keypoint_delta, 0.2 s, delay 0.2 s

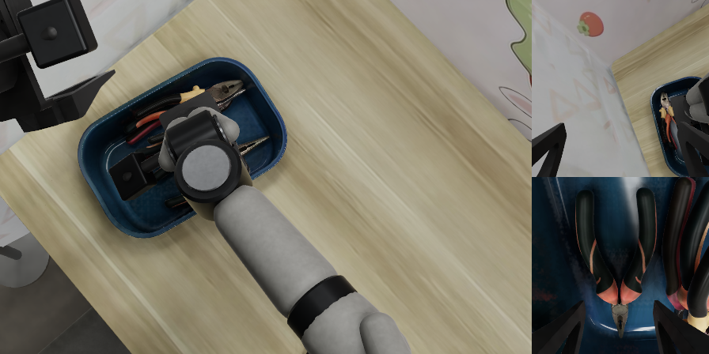R -64 973 239, 8 100 4, -44 0 90, 54. L -158 646 275, 59 61 54, 33 43 -84, 89. Camera 1017, 0 98 21, 100 0 0

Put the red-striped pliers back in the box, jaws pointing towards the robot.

R498522499498501507500500498
